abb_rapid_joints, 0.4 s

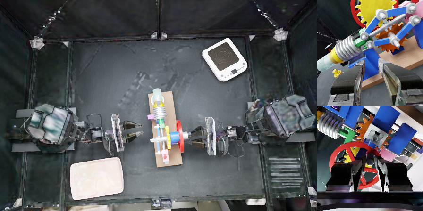R joints 19 20 68 16 -88 -28, -70 -92 111, -7 100 -1, -87 -7 -50, 15. L joints -16 24 67 -21 -93 31, -27 98 102, 9 -100 1, -86 -8 -50, 19. Camera -158 24 1053, 23 -1 -97, -4 -100 0
T_ROB_R: MoveAbsJ [19.3,19.9,68.1,15.8,-87.7,-28.1], vmax, fine, tool0;
T_ROB_R: g_MoveTo 14.6;
T_ROB_L: MoveAbsJ [-15.9,24.2,67.4,-20.8,-92.5,31.0], vmax, fine, tool0;
T_ROB_L: g_MoveTo 19.0;

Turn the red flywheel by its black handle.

T_ROB_R: MoveAbsJ [20.4,19.8,67.8,15.2,-87.7,-28.1], vmax, fine, tool0;
T_ROB_R: g_MoveTo 0.0;
T_ROB_L: g_MoveTo 20.5;
